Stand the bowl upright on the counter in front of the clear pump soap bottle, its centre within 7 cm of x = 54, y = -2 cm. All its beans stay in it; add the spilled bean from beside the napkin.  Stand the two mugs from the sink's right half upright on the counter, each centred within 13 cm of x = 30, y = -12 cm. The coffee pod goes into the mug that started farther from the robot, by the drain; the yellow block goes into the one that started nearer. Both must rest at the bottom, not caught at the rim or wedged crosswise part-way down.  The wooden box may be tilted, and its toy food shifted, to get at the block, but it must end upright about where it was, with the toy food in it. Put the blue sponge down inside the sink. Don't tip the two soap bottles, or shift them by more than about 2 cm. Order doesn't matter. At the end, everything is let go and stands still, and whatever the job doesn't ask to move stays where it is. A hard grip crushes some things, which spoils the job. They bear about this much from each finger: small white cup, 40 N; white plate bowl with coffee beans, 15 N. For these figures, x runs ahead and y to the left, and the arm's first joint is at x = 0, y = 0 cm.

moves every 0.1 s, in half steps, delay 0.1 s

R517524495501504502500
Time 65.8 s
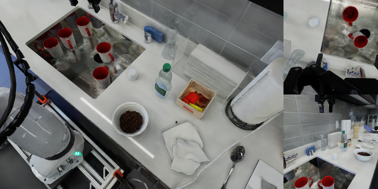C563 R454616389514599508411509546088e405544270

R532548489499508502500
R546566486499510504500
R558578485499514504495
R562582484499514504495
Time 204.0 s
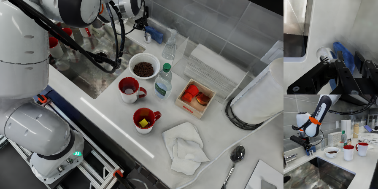C563 R507692446531594516542471586025e451569345

R506506507
R506506507
R505504505
R505502503
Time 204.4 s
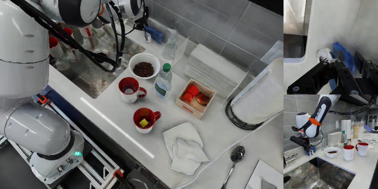C563 R508693447533593516542471586025e451569346

hold
hold
hold
hold
R500498500500500500475
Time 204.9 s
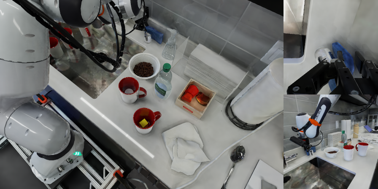C563 R508693447533593516541470586025e451570346

R500498500500500500475
R500498500500500500477
R499500498500500500486
R499500498500500500492
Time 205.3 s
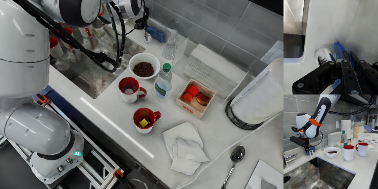C563 R508693447533593516542470586008e451570346

R499500498498498501492
R499500498500498500493
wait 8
R499492498500508500493
R499486498500516500493
R499470496500518500493
R497456495498516501493
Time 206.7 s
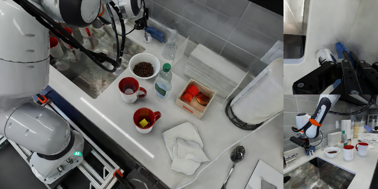C563 R508693447533593516544470585007e450569346

R494432493498514501493
R492410494498512501493
R479386491501510502494
R466368488501506502494
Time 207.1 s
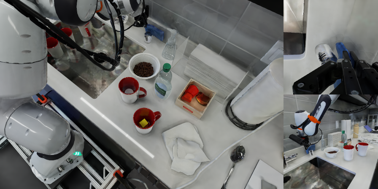C563 R508686447535593514546470583007e448566344

R441388474499502502494
R420416457495498505494
R402448443491496506494
R417474445490498509495
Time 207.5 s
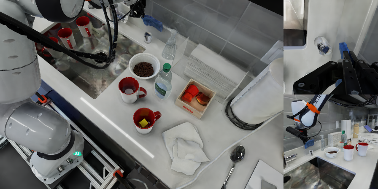C563 R501672446535592515545469584005e444559338

R415494436488498509495
R412504432488498509495
R404510426488498509495
R417506435489500507495
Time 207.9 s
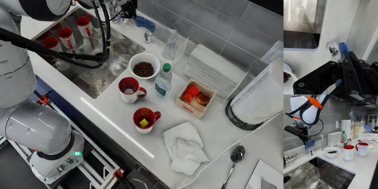C563 R491672440533594513542473587005e440554333

R415512438489500507495
R417518437489500507495
R412528434488498507495
R425524443491500506495
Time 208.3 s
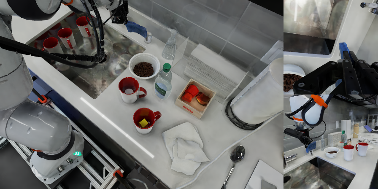C563 R480676433530595510538478590005e437552330

R430532446491500505495
R433540450491500505495
R431552450491500505495
R444544459495500503495
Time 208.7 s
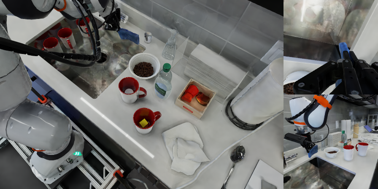C563 R471682427528596506535484592005e435551330

R447554464495500503495
R452564469495500503495
R451578470493500504495
R458568476495502503495
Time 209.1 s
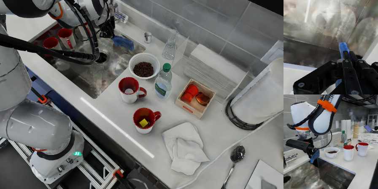C563 R464690422526596504532487594005e435552331

R464576481495502503495
R467582484494500502495
R469590484492500502495
R474578486494502502495
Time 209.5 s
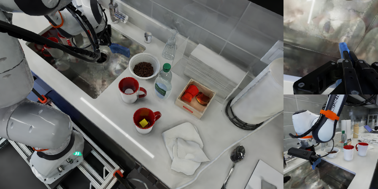C563 R459701419525597502529490595005e435555336

R478582489494502502495
R483586492496502501495
R484594496494500502495
R487578499
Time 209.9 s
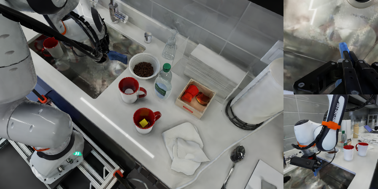C563 R455712416523597500527494596005e436561343

R490580503
R493574506498502499495
R496572507
R498562507497504497495
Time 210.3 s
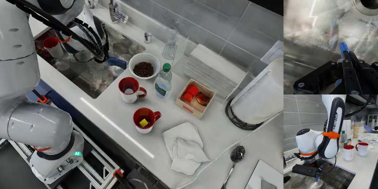C563 R453723415521598499525496597005e436567349

R500554508497504497495
R501546510499506496495
R503538510499506498495
R502534508499506498495
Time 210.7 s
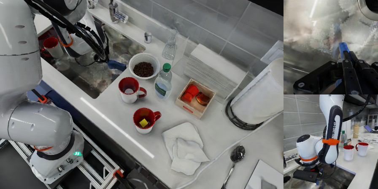C563 R453729415521598498524497597005e436571353

R504530507499506498495
R504528507501506496495
R504528507501506496495
R502528506501506496495
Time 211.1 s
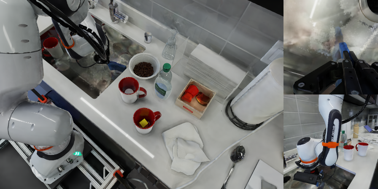C563 R453732416521598498524497597005e436574355

R502522506499506498495
R502516506499506498495
R503510505499506498495
R503508505499506498495
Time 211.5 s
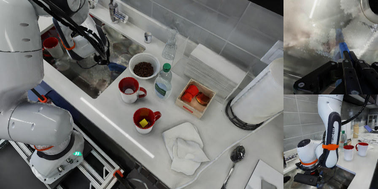C563 R453734416521598498524497597005e436575356

R503506503499506498495
R503508503499506498495
R502508501499506498495
R502506499
hold
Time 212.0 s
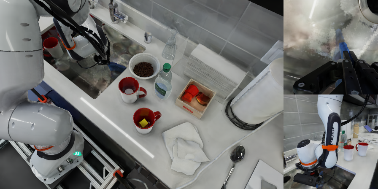C563 R453735416522598498526496596005e436576356

hold
hold
hold
hold
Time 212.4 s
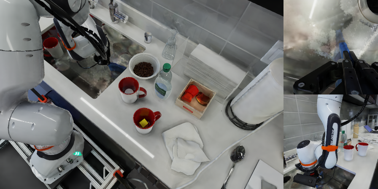C563 R453736416522598498527496596005e436577357

hold
hold
hold
hold
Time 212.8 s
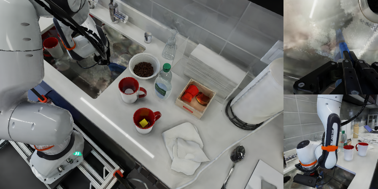C563 R453736416522597497527497596005e435577357

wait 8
R500496500500500500535
R500496500500500500535
R500498500500500500534
R499498498500500500525
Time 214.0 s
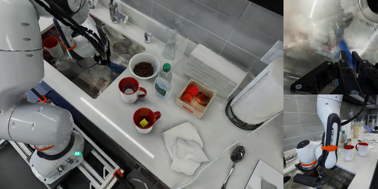C563 R454735416522597497527496596023e435576357

R499500498500500500517
R499500498500500500509
hold
hold
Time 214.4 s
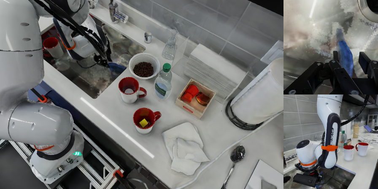C563 R454735416523597497527496596040e435575356

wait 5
R498474494
R495446491
R494414487501498502500
R494392485500494506500
R491368482499488513506
R492350479498482517506
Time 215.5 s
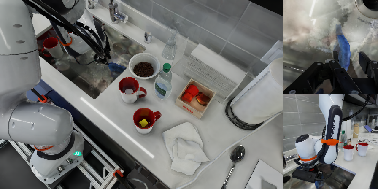C563 R453723416522598498526496597042e435567349

R496338478497478521510
R500332477497476521505
R498332478500474523508
R498334478501474520500
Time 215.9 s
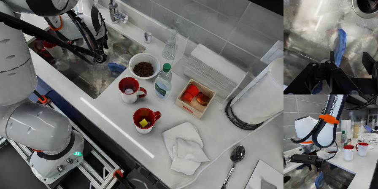C563 R452700415511599498517500599052e436554333

R496338478501474520509
R497338480501474520505
R498384486502480514500
R502432491502486508500
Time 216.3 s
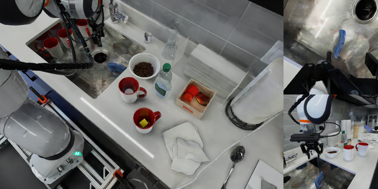C563 R451677412502600499506501600060e433546319

R503474495501492504500
R502498499501496504500
R503504503
R505502509
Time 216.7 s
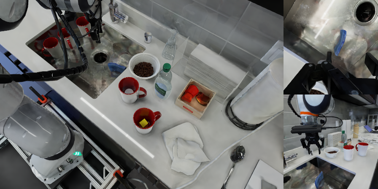C563 R451674410501600499504501600060e430543314

R505500511
R503500512
R501500512
R501500512
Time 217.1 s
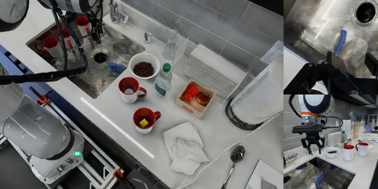C563 R452674410500600499503501600060e430543314

R501500512
R501502510
R500504506
R501504504
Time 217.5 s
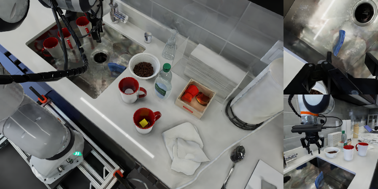C563 R452674412500600500503500600060e431544314

hold
hold
hold
hold
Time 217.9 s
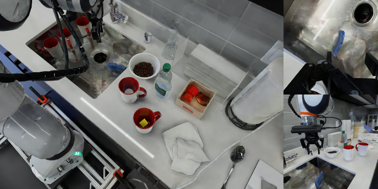C563 R452674412500600500503500600060e431544315

hold
hold
hold
hold
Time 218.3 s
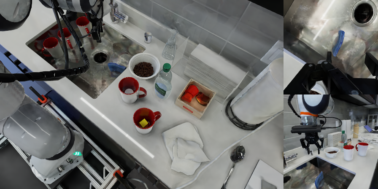C563 R452674412500600500503500600060e431544315

hold
hold
hold
hold
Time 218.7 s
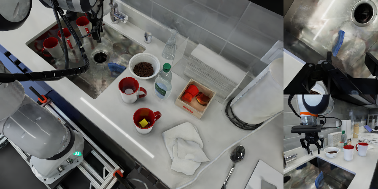C563 R452674412500600500503500600060e431544315

hold
hold
hold
hold
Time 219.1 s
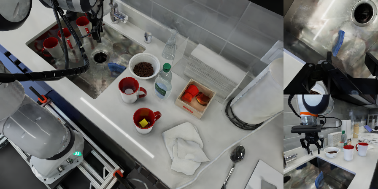C563 R452674412500600500503500600060e431544315

done
